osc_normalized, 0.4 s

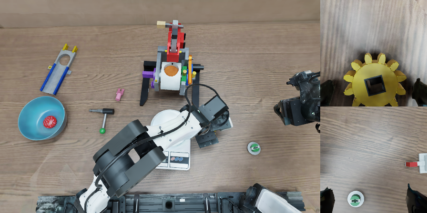R 268 -345 215, 41 9 -91, 21 -98 0, 64. L 253 -144 15, 7 -35 -93, -98 -22 1, 76. Camera 65 26 792, 35 0 -94, -3 -100 -1

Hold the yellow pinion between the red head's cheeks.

[0.000, 0.000, 0.000, 0.000, 0.000, 0.000, -0.40, -0.001, -0.001, -0.007, 0.000, 0.000, 0.000, -0.69]
